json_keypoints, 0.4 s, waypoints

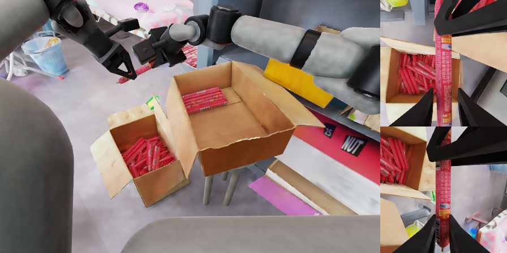R 585 163 593, 32 60 -73, 52 53 67, 14. L 544 225 582, 16 -48 -86, -80 -57 17, 27. Base. Camera 64 58 864, 69 0 -72, -1 -100 0
{"right": {"points": [546.4, 90.4, 680.6, 575.7, 153.9, 581.6, 593.3, 171.8, 604.1]}, "left": {"points": [524.5, 282.4, 685.1, 525.1, 211.6, 585.5, 562.7, 238.4, 577.6]}, "base": [0.0, 0.0, 0.000]}

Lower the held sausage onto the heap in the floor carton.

{"right": {"points": [546.4, 90.5, 680.8, 577.5, 155.6, 584.0, 591.7, 170.0, 602.0]}, "left": {"points": [523.5, 283.6, 681.1, 532.5, 218.7, 579.7, 553.8, 234.3, 575.2]}}
